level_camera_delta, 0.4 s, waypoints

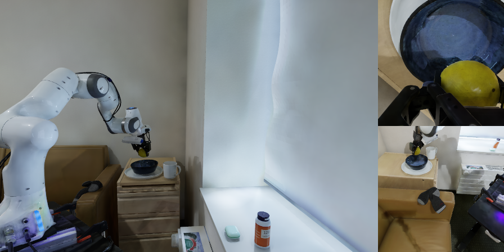R -307 390 1434, 13 94 31, -92 0 39, 62. Camera 482, 0 13 99, 100 -1 0

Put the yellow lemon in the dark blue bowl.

R506544499500500500461
